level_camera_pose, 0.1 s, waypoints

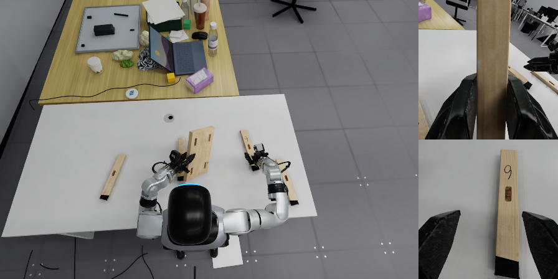R 210 1001 450, -26 65 71, 96 9 26, 58. L -67 906 398, 66 21 72, 74 -34 -58, 20. Camera 1097, 1 89 46, 100 -1 0
R553750363474565571596509526058 L483726350566521572574466442020

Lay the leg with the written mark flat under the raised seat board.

R558759359485572567598501521059 L480721351565522573576485437000
